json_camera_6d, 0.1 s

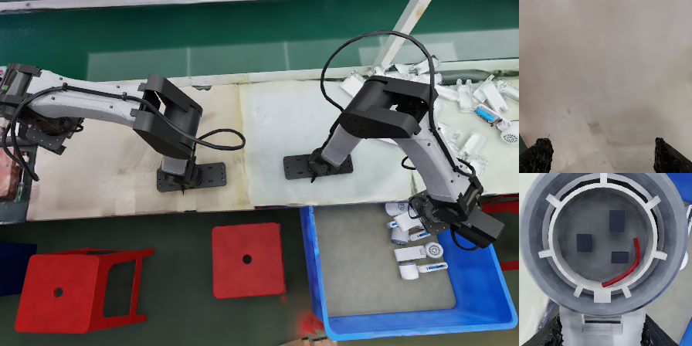R 439 104 796, 31 16 94, 41 87 -28, 41. L -457 -94 715, -30 13 95, 40 -88 25, 64. Camera 859, 0 -28 -96
{"right": {"position": [0.439, 0.104, 0.796], "rotation": [0.858, -0.472, -0.200, 0.411, 0.867, -0.281], "gripper": 0.041}, "left": {"position": [-0.457, -0.094, 0.715], "rotation": [-0.867, -0.451, -0.211, 0.398, -0.883, 0.249], "gripper": 0.064}}

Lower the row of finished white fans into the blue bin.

{"right": {"position": [0.470, 0.147, 0.783], "rotation": [0.846, -0.463, -0.265, 0.368, 0.866, -0.340], "gripper": 0.000}, "left": {"position": [-0.457, -0.094, 0.715], "rotation": [-0.868, -0.451, -0.209, 0.398, -0.883, 0.249], "gripper": 0.065}}
